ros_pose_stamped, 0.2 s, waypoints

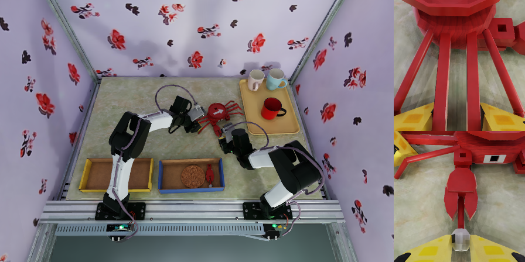R 329 -141 30, 72 35 -60, 45 -90 0, 15. L 423 -16 19, 30 -62 -73, -90 -44 1, 33. Camera -174 2 949, 51 -1 -86, -1 -100 1
right_pose: {position: {x: 0.3286, y: -0.1411, z: 0.0297}, orientation: {x: -0.871, y: -0.205, z: -0.435, w: 0.101}}
right_gripper: {position: 0.0153}
left_pose: {position: {x: 0.4232, y: -0.0163, z: 0.0186}, orientation: {x: 0.789, y: -0.492, z: 0.310, w: 0.197}}
left_gripper: {position: 0.0328}

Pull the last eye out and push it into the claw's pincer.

right_pose: {position: {x: 0.3295, y: -0.1406, z: 0.0279}, orientation: {x: -0.872, y: -0.201, z: -0.435, w: 0.101}}
right_gripper: {position: 0.0103}
left_pose: {position: {x: 0.4223, y: -0.0163, z: 0.0187}, orientation: {x: 0.791, y: -0.492, z: 0.306, w: 0.198}}
left_gripper: {position: 0.0264}
